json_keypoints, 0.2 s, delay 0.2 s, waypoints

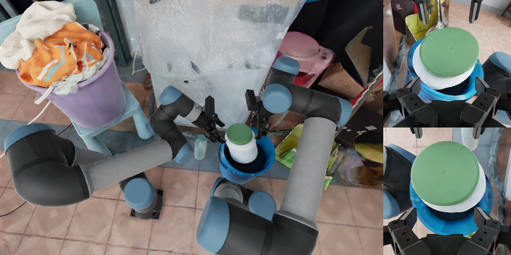R 264 -195 366, -24 8 -97, 97 5 -24, 85. L 253 -71 332, -12 -78 -62, -97 -4 23, 85. Camera -183 33 1089, 51 3 -86, 10 -99 2
{"right": {"points": [292.9, -204.4, 481.7, 213.2, -197.5, 378.1, 314.9, -192.7, 353.2]}, "left": {"points": [267.0, 22.8, 405.5, 202.2, -72.7, 343.6, 304.1, -68.7, 319.5]}}

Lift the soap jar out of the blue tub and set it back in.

{"right": {"points": [287.0, -195.8, 463.4, 207.8, -189.7, 359.3, 309.7, -184.5, 335.0]}, "left": {"points": [264.1, 4.8, 393.2, 200.2, -91.3, 331.3, 302.1, -86.3, 307.2]}}
